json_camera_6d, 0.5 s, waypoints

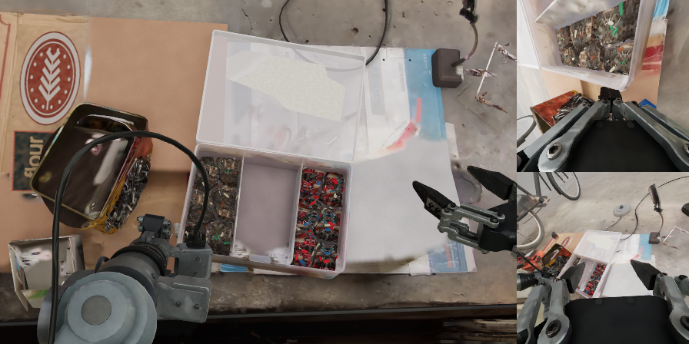R 214 6 676, -46 -47 75, 88 -20 42, 83. L -131 74 852, 5 -24 97, -13 96 25, 0. Camera 849, 8 -33 -94
{"right": {"position": [0.214, 0.006, 0.676], "rotation": [0.046, -0.857, -0.514, 0.885, -0.204, 0.419], "gripper": 0.083}, "left": {"position": [-0.131, 0.074, 0.852], "rotation": [0.991, 0.135, -0.016, -0.127, 0.961, 0.246], "gripper": 0.000}}

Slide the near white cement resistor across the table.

{"right": {"position": [0.213, 0.006, 0.676], "rotation": [0.045, -0.857, -0.514, 0.885, -0.204, 0.419], "gripper": 0.082}, "left": {"position": [-0.133, 0.087, 0.846], "rotation": [0.990, 0.137, -0.023, -0.129, 0.968, 0.215], "gripper": 0.000}}
